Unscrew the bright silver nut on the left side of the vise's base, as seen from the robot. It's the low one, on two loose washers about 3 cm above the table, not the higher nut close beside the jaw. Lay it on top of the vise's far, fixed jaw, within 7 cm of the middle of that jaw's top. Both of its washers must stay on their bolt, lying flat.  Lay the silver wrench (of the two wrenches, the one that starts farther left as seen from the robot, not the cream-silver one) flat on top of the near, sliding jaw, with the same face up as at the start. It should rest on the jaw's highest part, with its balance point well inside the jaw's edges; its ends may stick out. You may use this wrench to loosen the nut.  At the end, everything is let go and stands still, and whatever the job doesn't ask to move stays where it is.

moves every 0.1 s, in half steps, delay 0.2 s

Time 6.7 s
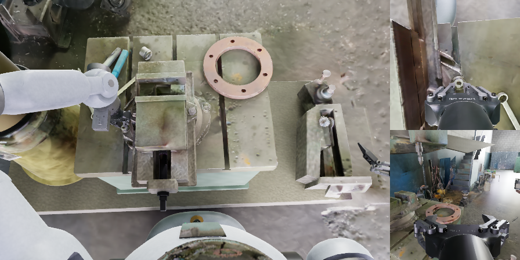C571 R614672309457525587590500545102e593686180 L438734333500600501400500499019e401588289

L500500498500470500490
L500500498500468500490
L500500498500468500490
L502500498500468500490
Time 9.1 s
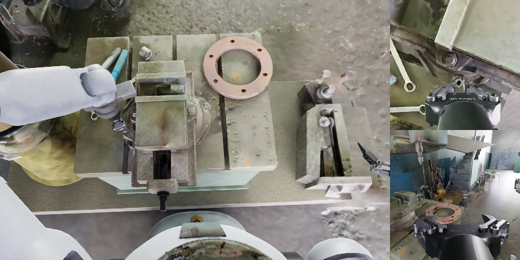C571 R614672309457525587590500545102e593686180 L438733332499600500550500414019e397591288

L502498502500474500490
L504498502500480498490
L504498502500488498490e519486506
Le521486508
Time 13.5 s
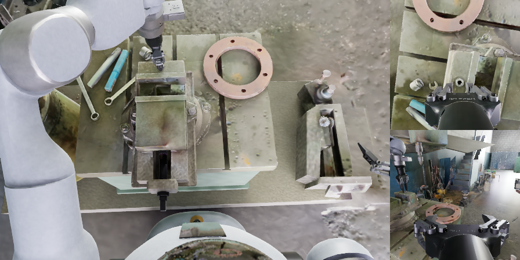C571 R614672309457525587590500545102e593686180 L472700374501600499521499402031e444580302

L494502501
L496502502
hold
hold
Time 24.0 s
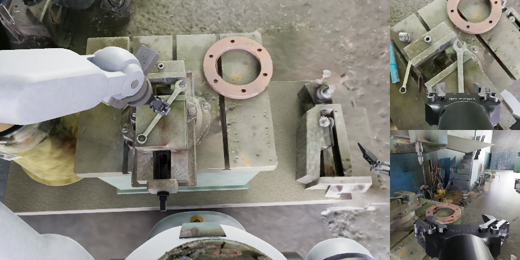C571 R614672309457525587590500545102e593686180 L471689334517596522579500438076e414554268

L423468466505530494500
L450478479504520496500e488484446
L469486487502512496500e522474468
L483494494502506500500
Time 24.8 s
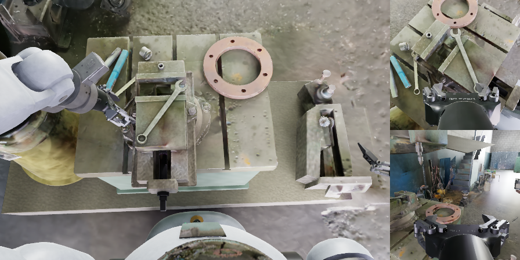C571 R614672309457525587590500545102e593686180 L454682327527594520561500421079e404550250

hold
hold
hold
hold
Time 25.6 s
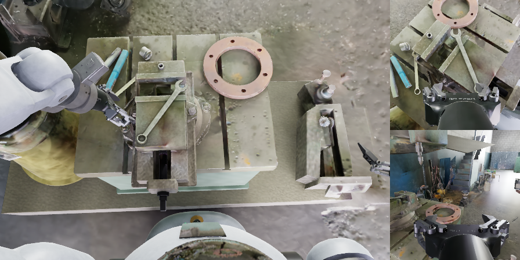C571 R614672309457525587590500545102e593686180 L454682327527594521561500421079e404550250

hold
hold
hold
hold
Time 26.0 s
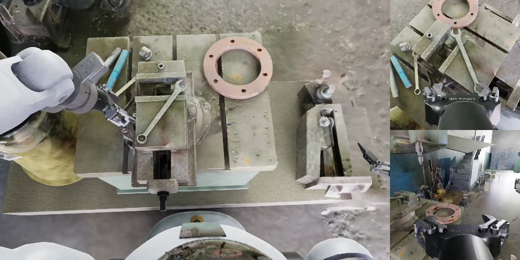C571 R614672309457525587590500545102e593686180 L454682327527594521561500421079e404550250

done
